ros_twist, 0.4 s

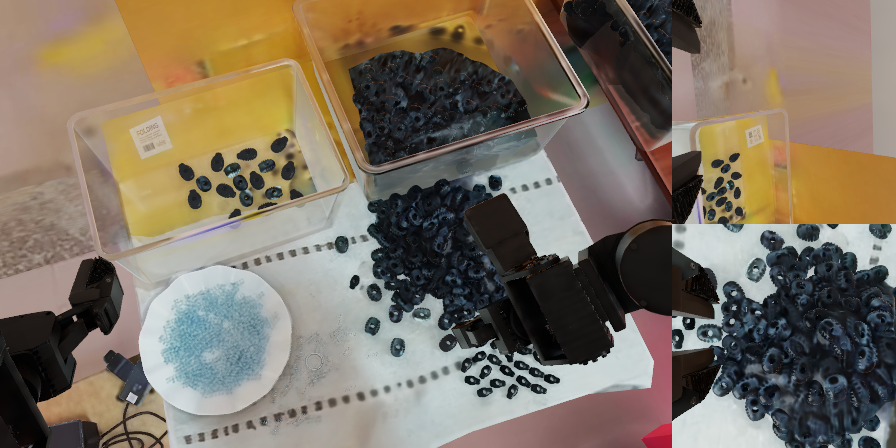R 307 -211 22, 23 2 -97, 9 -100 0, 27. L 481 232 240, 81 -11 -58, -14 -99 -1, 82. Camera 172 46 879, 35 -14 -92, -37 -93 0

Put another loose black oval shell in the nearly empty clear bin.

right_twist: {linear: {x: 0.002, y: -0.001, z: -0.001}, angular: {x: 0.00, y: 0.00, z: 0.01}}
right_gripper: {position: 0.000}
left_twist: {linear: {x: 0.000, y: 0.000, z: 0.000}, angular: {x: 0.00, y: 0.00, z: 0.00}}
left_gripper: {position: 0.082}
